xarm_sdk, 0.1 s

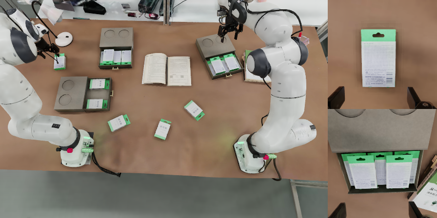R 635 -401 201, -40 -13 -91, 31 -95 0, 88. L 548 772 103, 0 0 -100, 21 -98 0, 88. Camera -168 -12 1073, 35 1 -94, 3 -100 0
right.set_servo_cartesian([635.4, -400.6, 200.7, -179.8, 25.1, 18.0])
right.set_gripper_position(850)
left.set_servo_cartesian([547.7, 772.2, 103.2, -179.9, 0.1, 12.1])
left.set_gripper_position(850)

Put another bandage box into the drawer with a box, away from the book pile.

right.set_servo_cartesian([635.4, -400.7, 200.6, -179.8, 25.1, 18.0])
right.set_gripper_position(849)
left.set_servo_cartesian([549.0, 771.7, 101.5, -180.1, -0.1, 12.1])
